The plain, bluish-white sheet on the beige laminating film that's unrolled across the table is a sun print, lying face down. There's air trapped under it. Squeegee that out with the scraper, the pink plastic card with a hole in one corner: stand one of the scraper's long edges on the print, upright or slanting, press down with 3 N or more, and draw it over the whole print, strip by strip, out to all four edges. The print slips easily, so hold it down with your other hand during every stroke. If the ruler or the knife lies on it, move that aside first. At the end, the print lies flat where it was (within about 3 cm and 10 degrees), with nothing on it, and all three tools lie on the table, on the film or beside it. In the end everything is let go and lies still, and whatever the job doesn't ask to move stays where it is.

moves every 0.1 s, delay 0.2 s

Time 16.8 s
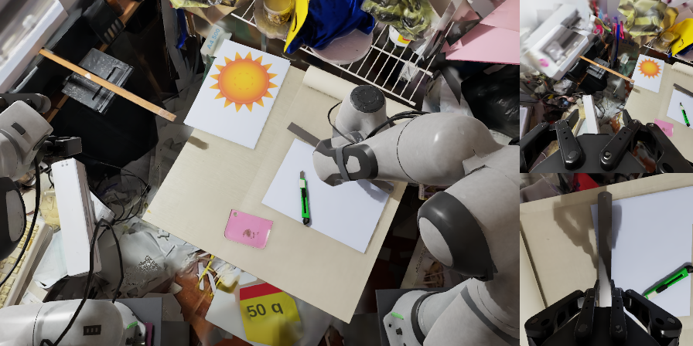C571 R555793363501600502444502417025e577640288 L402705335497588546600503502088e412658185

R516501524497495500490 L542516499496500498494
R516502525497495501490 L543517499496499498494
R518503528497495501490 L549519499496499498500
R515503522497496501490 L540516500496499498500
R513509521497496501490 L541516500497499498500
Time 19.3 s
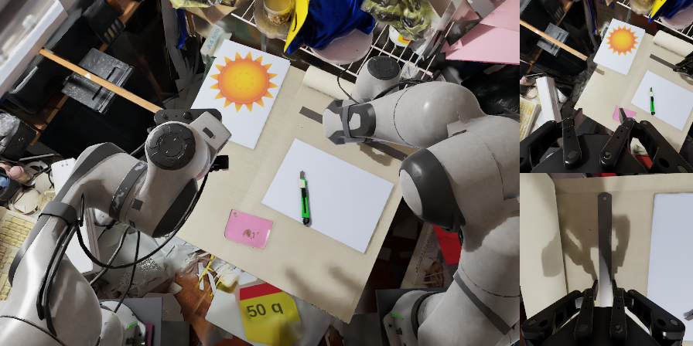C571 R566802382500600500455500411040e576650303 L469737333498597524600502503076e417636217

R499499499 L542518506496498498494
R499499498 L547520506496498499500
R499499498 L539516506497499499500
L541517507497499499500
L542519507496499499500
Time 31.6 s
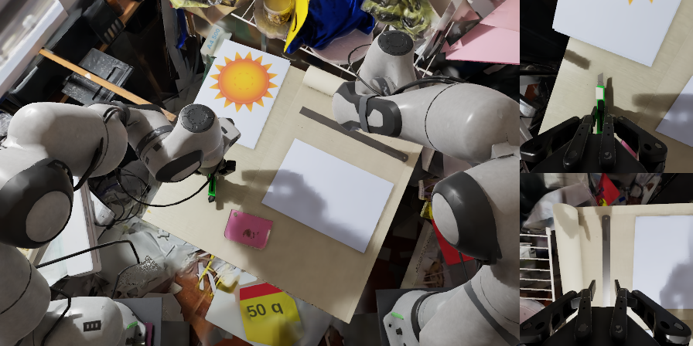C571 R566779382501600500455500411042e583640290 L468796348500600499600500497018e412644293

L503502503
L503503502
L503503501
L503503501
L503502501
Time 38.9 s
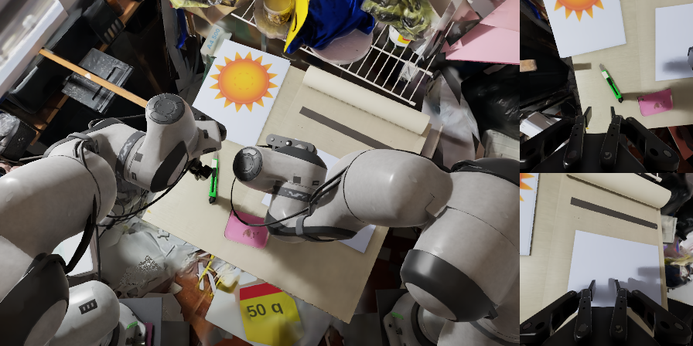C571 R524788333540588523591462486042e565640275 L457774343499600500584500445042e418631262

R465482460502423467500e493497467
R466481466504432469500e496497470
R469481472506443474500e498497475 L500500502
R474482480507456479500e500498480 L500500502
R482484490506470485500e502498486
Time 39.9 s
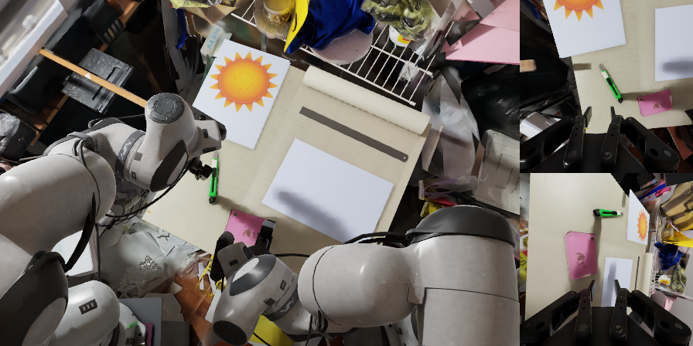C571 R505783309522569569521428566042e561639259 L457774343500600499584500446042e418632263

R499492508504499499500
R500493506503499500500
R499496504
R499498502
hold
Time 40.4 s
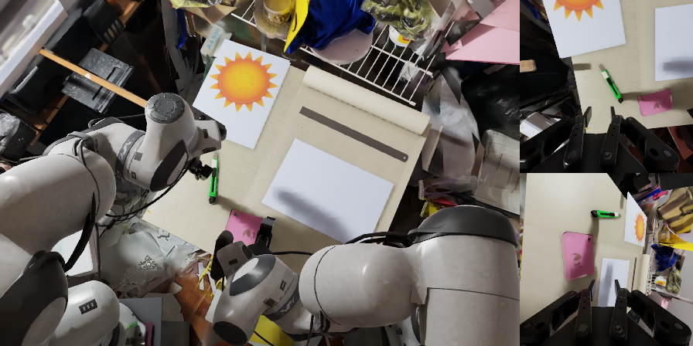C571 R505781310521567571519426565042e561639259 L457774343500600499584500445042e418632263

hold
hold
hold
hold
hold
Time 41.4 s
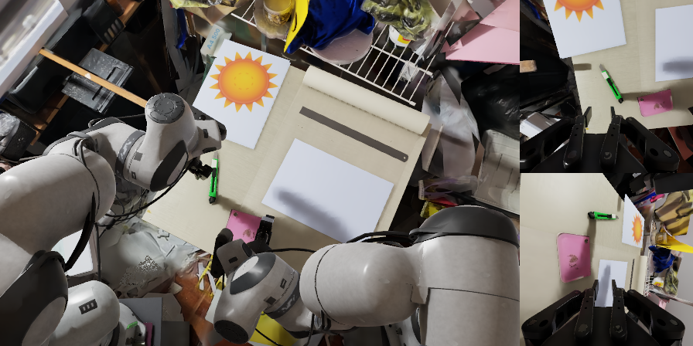C571 R505780314521565573518424563021e559640260 L457774344500600500584500445042e418632263

R475541528500500500489
R479537521
R482538516
R485536511
R486535509
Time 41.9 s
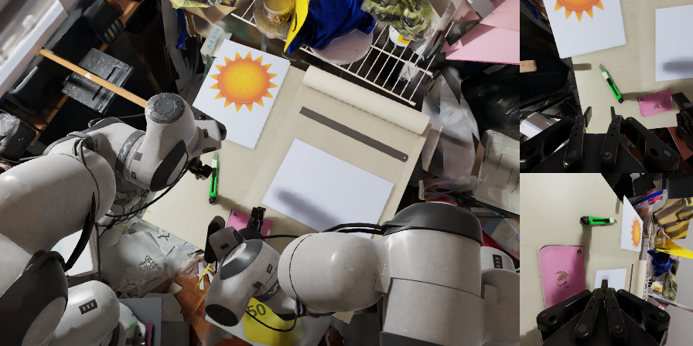C571 R500787323522563575517422560000e551646262 L457774344500600500584500445042e418632263

R488533508
R489527506
R491525504
R492523503
R492523502
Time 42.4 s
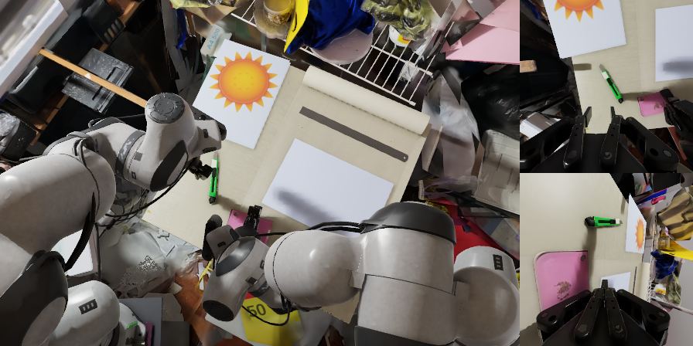C571 R498793325522562575517422560000e546650263 L457774344500600500584500445042e418632263

R493524502
R493525502
R494525502
R494523502
R494520502
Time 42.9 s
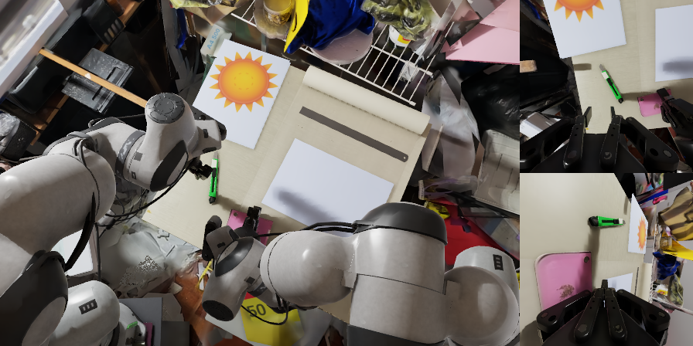C571 R498796325522562575517422560000e544652264 L457774344500600500584500445042e418632263

R493518502497501501500
R493516502497501501500
R494515502497501501500
R495514501
R497511500
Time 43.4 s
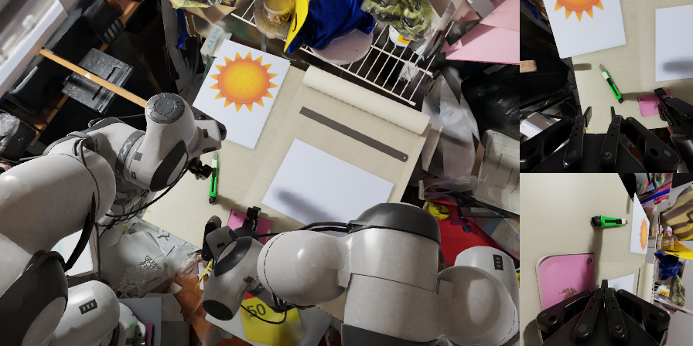C571 R497798325522563575517422561000e542653264 L457774344500600500584500445042e418632263

R498506499
R499503497
R500503496
R501503496
R501503496
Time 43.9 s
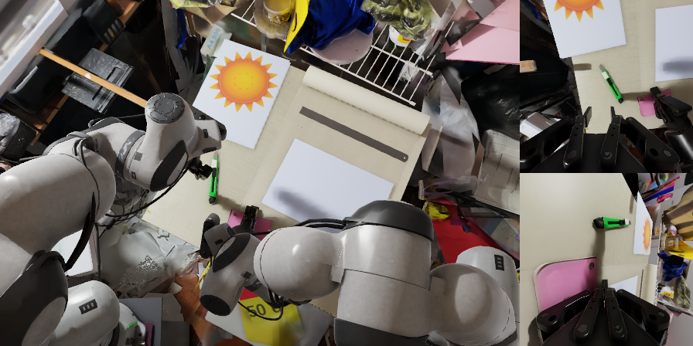C571 R496800326522564574518423561000e541655265 L457774344500600500584500445042e418632263

R501503496
R501503496
R501503496
R501503496
R501503496
R501503496
R499502493
R498501489
R495501482
R493501476
R493501472
R493501469
R494501468
R494501467
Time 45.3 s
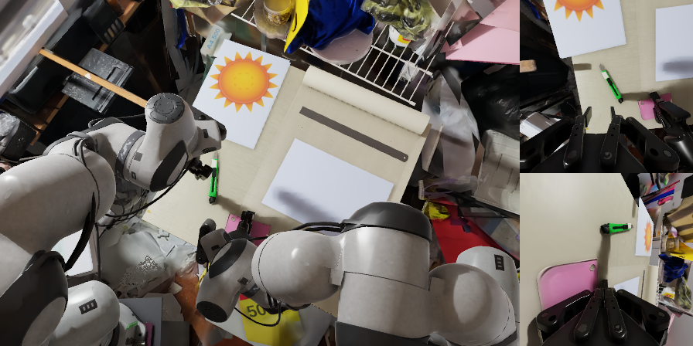C571 R492800321520565573519424562000e541655264 L457774344500600500584500445042e418632263

R495501468
R495501468
R496501471
R497501473
R499501477
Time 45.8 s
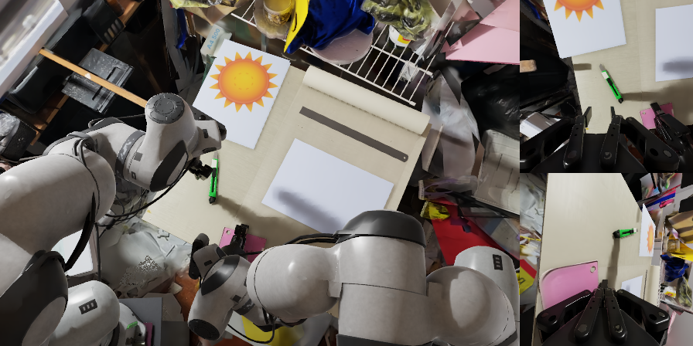C571 R489800312520566573519425563000e540656262 L457774344500600500584500445042e418632263

R501501482
R502501484
R502501485
R502501484
R501501482
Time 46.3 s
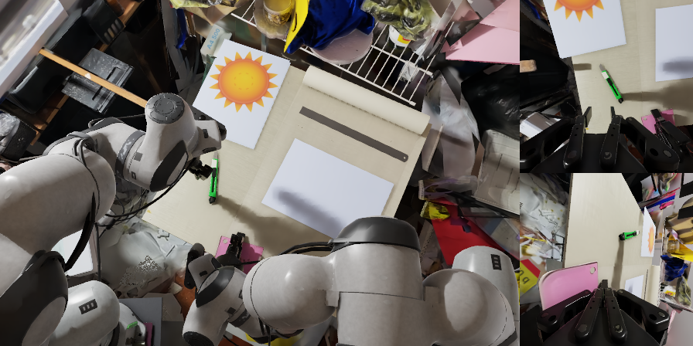C571 R487800307520565573518424563000e539656260 L457774344500600500584500445042e418632263

R501501482
R502501484
R504501487
R505501490
R506501491
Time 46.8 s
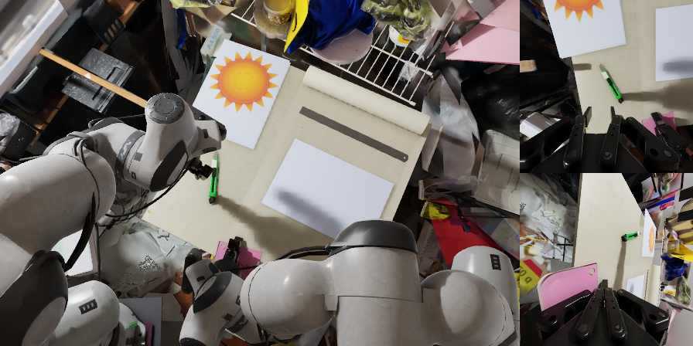C571 R485800305520565573518424563000e539657259 L457774344500600500584500445042e418632263

R506501491
R506501491
R506501492
R505501494
R504501497
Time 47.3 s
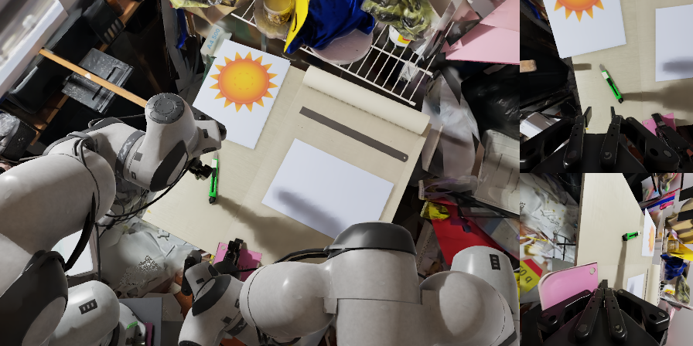C571 R486800303521565573518424562000e538657258 L457774344500600500584500445042e418632263

R504501499
R503501500
R503501500
R503501500
R503501500
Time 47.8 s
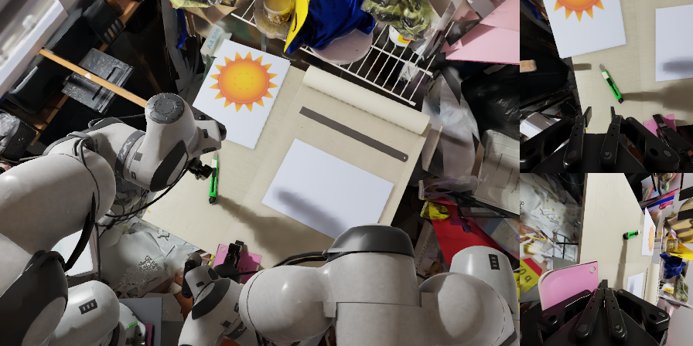C571 R486800302522565573518424562000e538657257 L457774344500600500584500445042e418632263

R502501500
R502501501
R502501501
R502501501
R502501501
R502501501
R502501501
R502501501
R502498505
R503495509
R503488510
R504480512
R503468511
R501455510
R497452494503498499500
R495452480506497498500
R493460465509497498500
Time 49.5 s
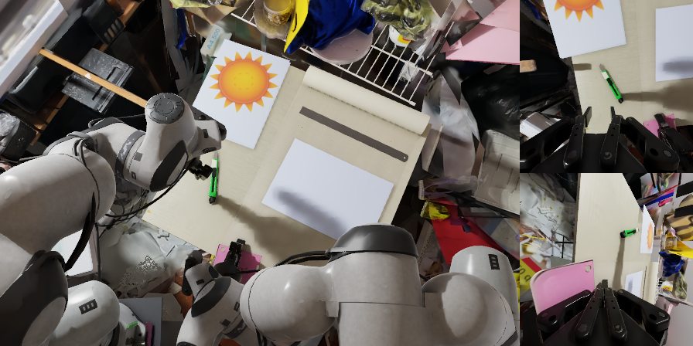C571 R487796303523564573519423561000e539656256 L457774344500600500584500445042e418632263

R491468456510496497500
R487475454511497497500
R483481456511498498500
R480491460512499498514
R479499462512499498510
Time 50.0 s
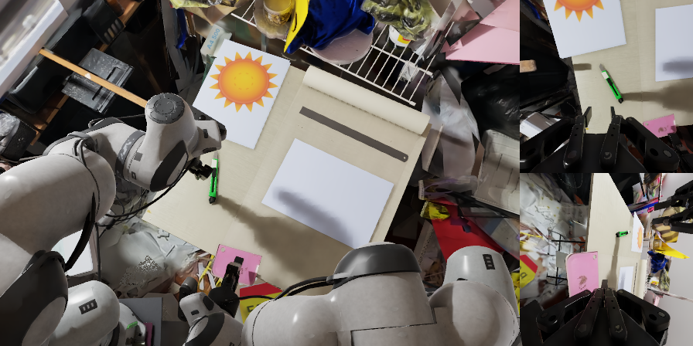C571 R486789286524556580514417554000e540655249 L457774344500600500584500445042e418632263

R481499476509500499508
R482506482508500499514
R483507487508500500515
R483508489508500500514
R485503492506500500505
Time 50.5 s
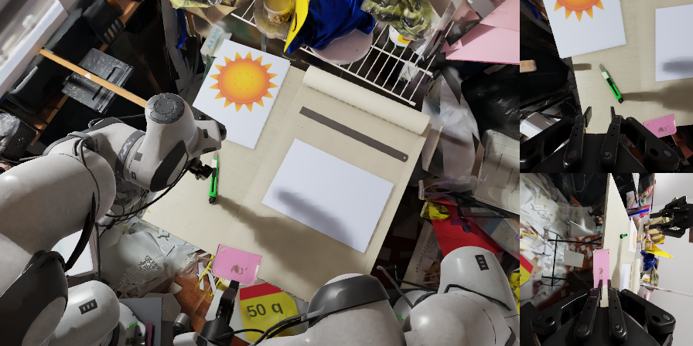C571 R483793274524547585511412546021e534664240 L457774344500600500584500445042e418632263

R486502496506500500515
R487500500505500501514
R488499503505500501512
R488498504504500501500
R488497504505500501500
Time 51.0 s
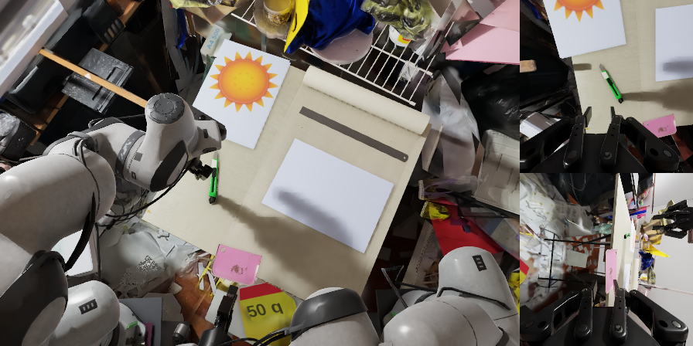C571 R483800271525542587510409541040e530672237 L457774344500600500584500445042e418632263

R487496504505499501500
R487495504505499501500
R486495504505499501500
R486492505504499502500
R485489505503498502500
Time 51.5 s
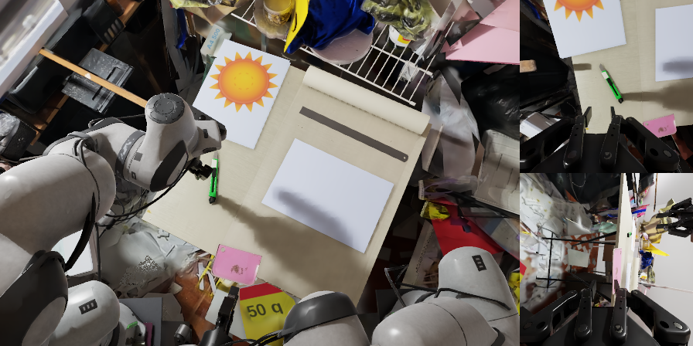C571 R483804271526540588509408539040e527676236 L457774344500600500584500445042e418632263

R485486506503498502500
R485484506503498502500
R485484506503498502500
R486484506503498502500
R487485505503498502500
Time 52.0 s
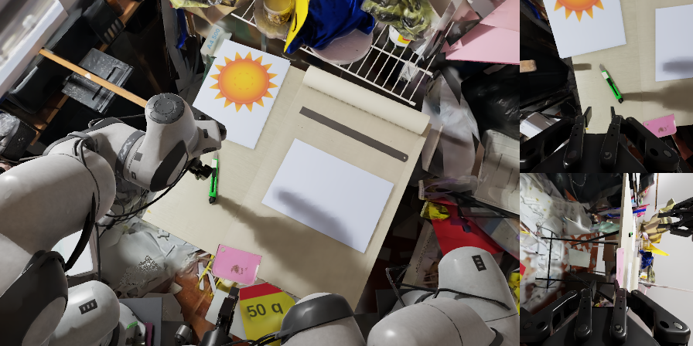C571 R483805271527539588509408538040e527678235 L457774344500600500584500445042e418632263

R491489503
R495492502
R499495501
R501497501
R502498501
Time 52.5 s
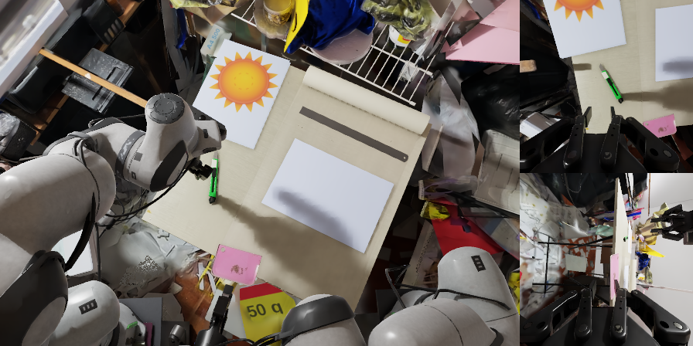C571 R479802272525537590511407535040e527678235 L457774344500600500584500445042e418632263

R502499501
R503499501
R503499500
R502500500
hold
hold
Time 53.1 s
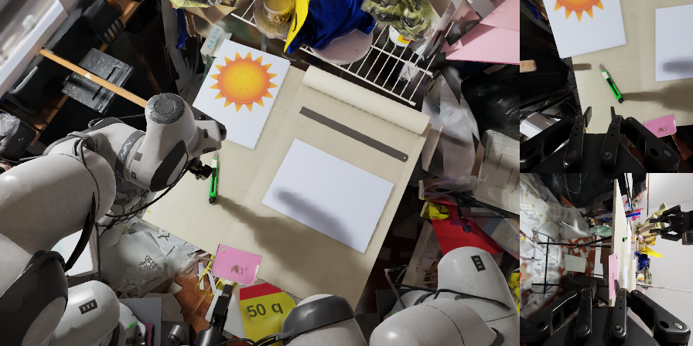C571 R480801273525537590510407535040e527677235 L457774344500600500584500445042e418632263

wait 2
R501501505
R503501511
R504501517
R505502520
R504504520
R504505518497500501500
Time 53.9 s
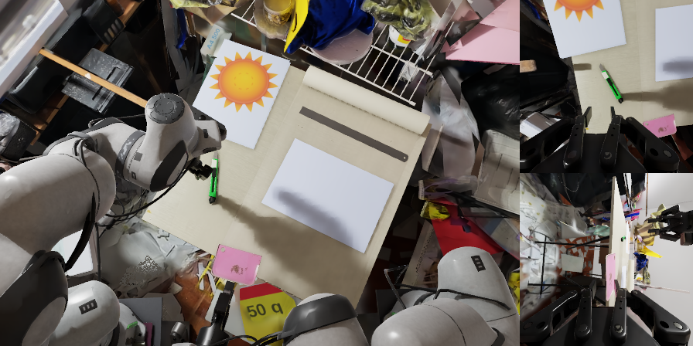C571 R481800276524535590509406534040e528676236 L457774344500600500584500445042e418632263

R503505515497500501500
R502505510497500501500
R501505509497500501500
R501505509497500501500
R501505510497500501500
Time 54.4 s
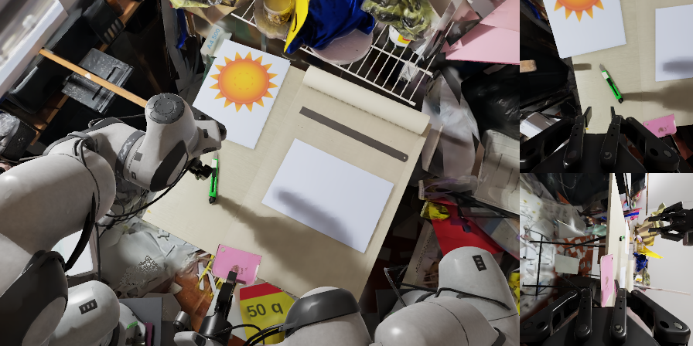C571 R482800281524535590509406534040e528675238 L457774344500600500584500445042e418632263

R502505511
R501505509
R500505506
R499505503
R499505501
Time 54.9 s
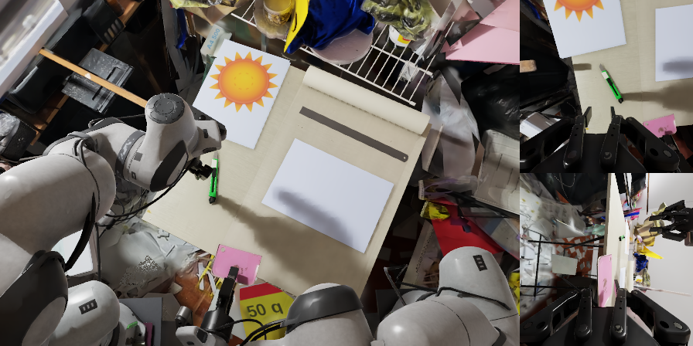C571 R483800284524535590508406534040e528674239 L457774344500600500584500445042e418632263

R499504501
R499503501
hold
hold
hold
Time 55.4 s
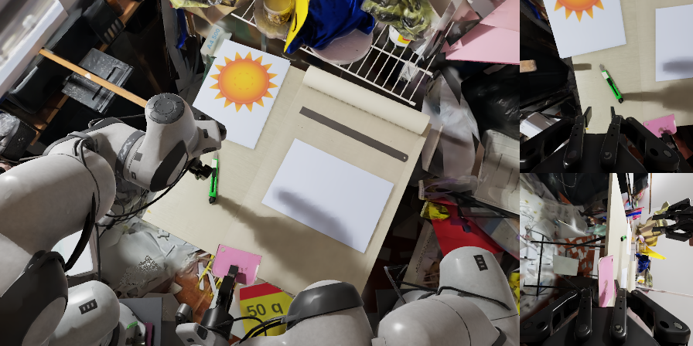C571 R483801285524537590509407536040e528674240 L457774344500600500584500445042e418632263

R501500498
hold
hold
hold
hold
hold
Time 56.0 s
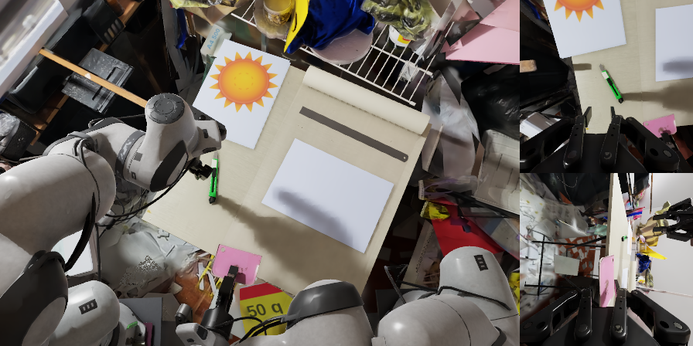C571 R483801284524538589509407537040e528673240 L457774344500600500584500445042e418632263

R500496501501500500480
R500493500501500500480
R500494500501500500462
R501495500501500500472
R501496500501500500481
R501497500501500500490
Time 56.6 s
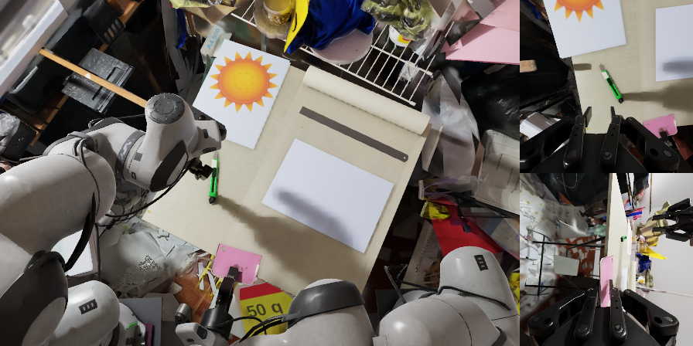C571 R482800284524538589509407537015e528673240 L457774344500600500584500445042e418632263

R501502498499500500493
R501507497499500500495
R501509497
R501510497
R501510497
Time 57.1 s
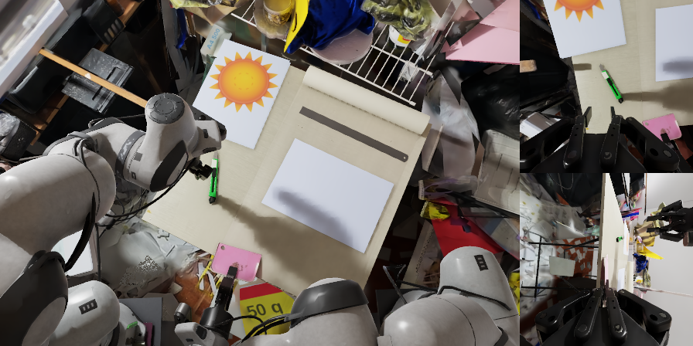C571 R482797285523536590510407535003e529671240 L457774344500600500584500445042e418632263

R501510497
R501510497
R501510497
R501510497
R502506497
R502502498
R502499499
R502495499
R504485508
R506475517
R507473523
R506475525
R505481522
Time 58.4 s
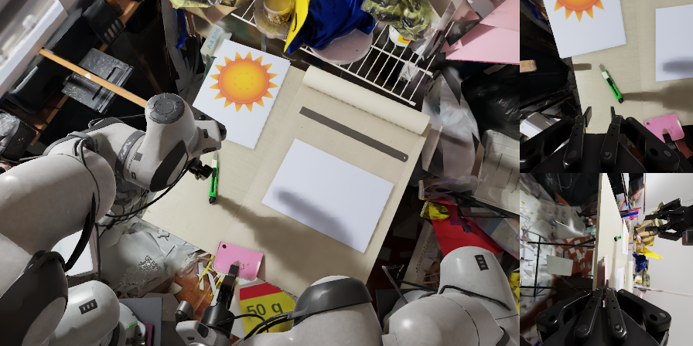C571 R484794288524537590510407535003e531668242 L457774344500600500584500445042e418632263

R504486518
R503489515
R501490513
R500490513
R500489513
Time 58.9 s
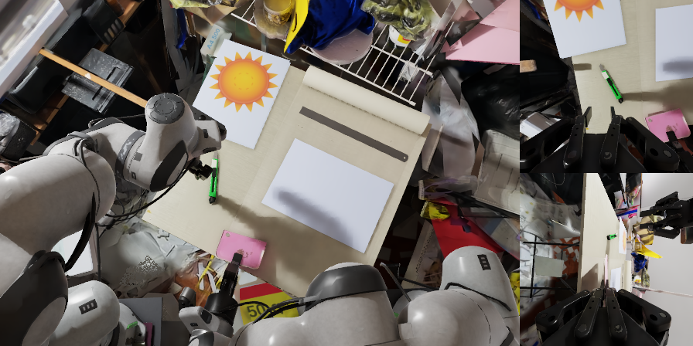C571 R486790293524538589511407536003e533663245 L457774344500600500584500445042e418632263

R500490513
R499491511
R498492508
R497492506
R497493505
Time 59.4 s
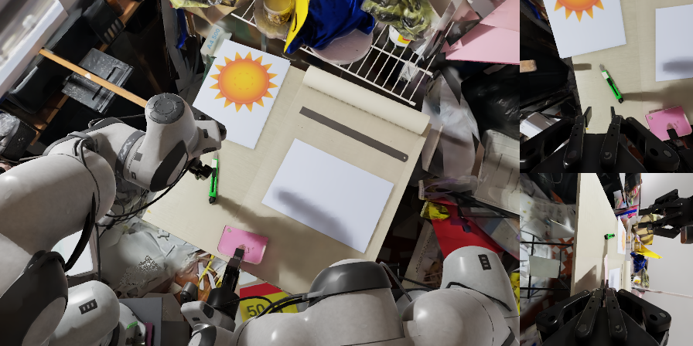C571 R487789296524538589511407536003e534662246 L457774344500600500584500445042e418632263

R497493504
R498495502
R499497500
hold
hold
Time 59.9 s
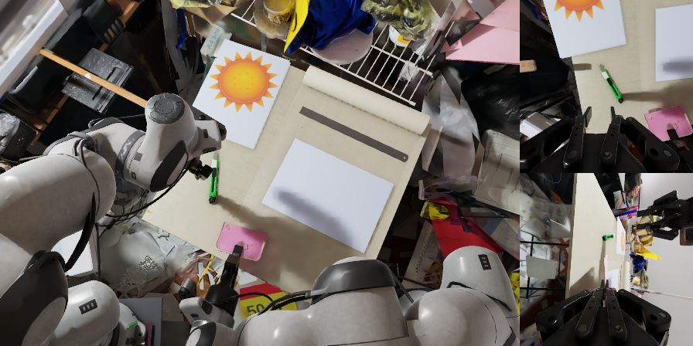C571 R486788297524538589510407536003e535661246 L457774344500600500584500445042e418632263

hold
hold
hold
hold
hold
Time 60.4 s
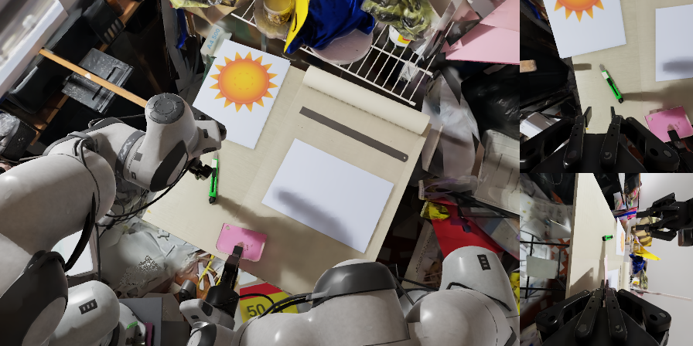C571 R486787297523537590509407536003e536660246 L457774344500600500584500445042e418632263

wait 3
R506495506492501503498
R512488512484502506498
R519481519478503508498
R525473524474504509498
R529470526472504510498
R532471524472504510498
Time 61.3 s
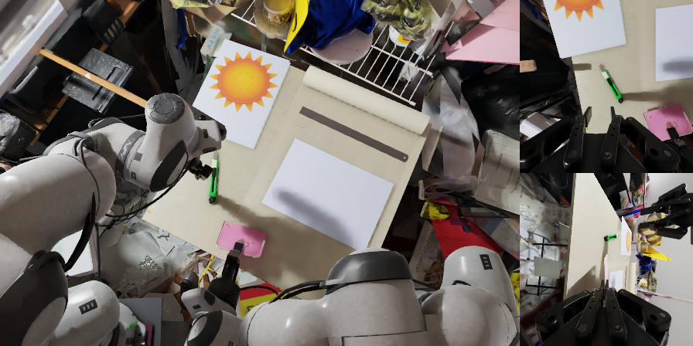C571 R487786301522552583515415550003e543653251 L457774344500600500584500445042e418632263

R534473522472503510498
R534476520473503510498
R533479521473503510498
R531481522473502511498
R530483523473502511498
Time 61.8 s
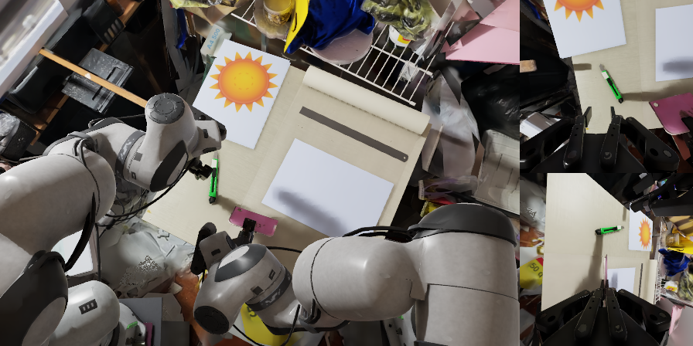C571 R496778312517579559527439575003e564638261 L457774344500600500584500445042e418632263

R529485525474502511498
R529487526475502510498
R527490526475502510498
R526493527475502510498
R525496528475502511498
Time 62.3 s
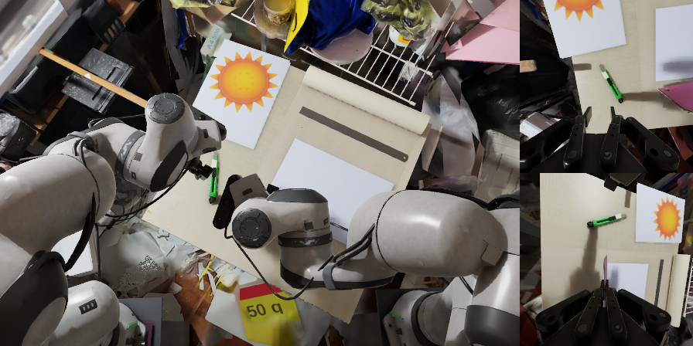C571 R506774322507596527536472589003e579633265 L457774344500600500584500445042e418632263

R523500529475501511498
R522502531476501511498
R519506532476501510498
R515511532474501509498
R510518532473501508498
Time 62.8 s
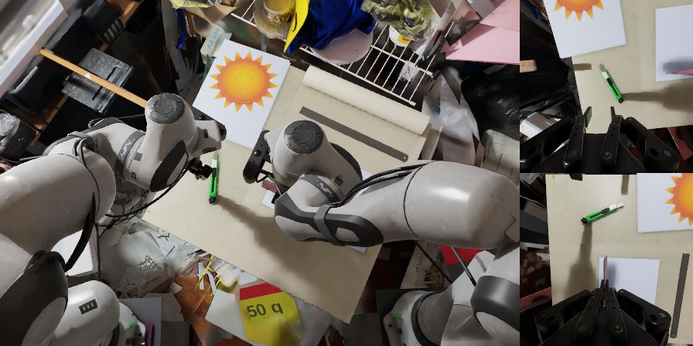C571 R516773332492600496541507591003e582633270 L457774344500600500584500445042e418632263

R507523533473501508498
R502526530475500507498 L514500493504501497489
R498527526477500507498 L527500487507502494489
R495527522479500507498 L538500481510503492493
R492521516484500505498 L529499483509504495500
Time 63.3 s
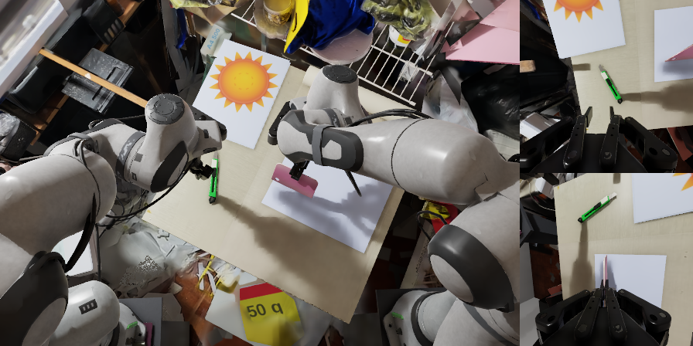C571 R523778342481593468541537583003e575638281 L460775343503600501584498446031e419631261

R490514510489499503498 L530498483511504495490
R488507505493499502498 L532498484512504494489
R487501500495499502498 L539499482513505493490
R488499499496499502498 L530499485509504495500
R490499498496500502498 L532500485509504494490
